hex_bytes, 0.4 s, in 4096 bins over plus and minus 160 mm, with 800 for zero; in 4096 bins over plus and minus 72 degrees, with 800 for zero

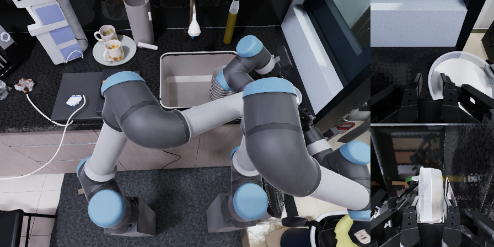R 442 744 468, -31 -1 95, -1 100 0, 37. L 413 716 579, 70 71 3, 4 0 -100, 30. Camera 835, 1 88 48, 100 -1 0

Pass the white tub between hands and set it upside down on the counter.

7F280A7FC7FF7FF727FEA85166B5ED8BF82B77196B
